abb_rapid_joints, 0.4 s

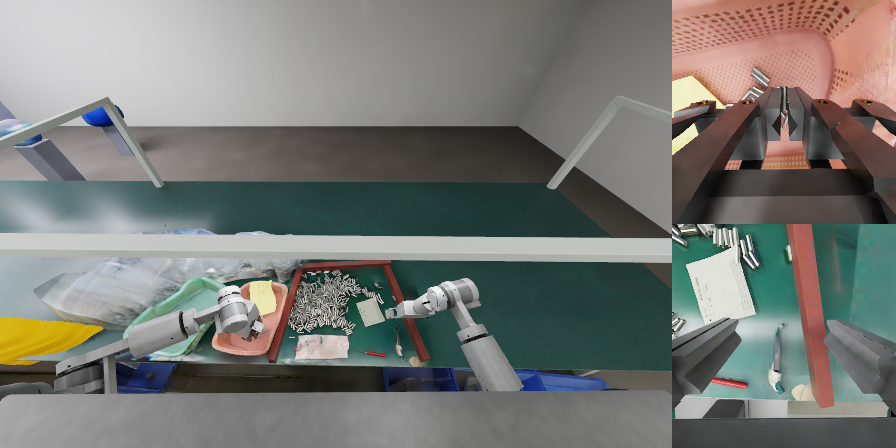R joints 102 -103 -84 -88 -9 80 13, 483 -250 104, 30 0 -96, 1 -100 0, 74. L joints 71 83 -43 -84 -16 85 44, 440 313 59, 8 7 -99, -95 29 -6, 5. Torso joints 117. Base. Camera 103 0 966, 72 0 -70, 0 -100 -1
T_ROB_R: MoveAbsJ [101.8,-102.5,-83.7,-88.5,-9.1,80.3,13.2], vmax, fine, tool0;
T_ROB_R: g_MoveTo 74.2;
T_ROB_L: MoveAbsJ [71.4,82.8,-43.2,-83.8,-16.3,85.4,43.8], vmax, fine, tool0;
T_ROB_L: g_MoveTo 5.4;
Set_torso [117.0];
Set_base [0.0,0.0,0.0];

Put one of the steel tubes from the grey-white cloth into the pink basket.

T_ROB_L: MoveAbsJ [69.8,81.9,-46.1,-79.8,-23.2,82.5,48.2], vmax, fine, tool0;
T_ROB_L: g_MoveTo 0.6;
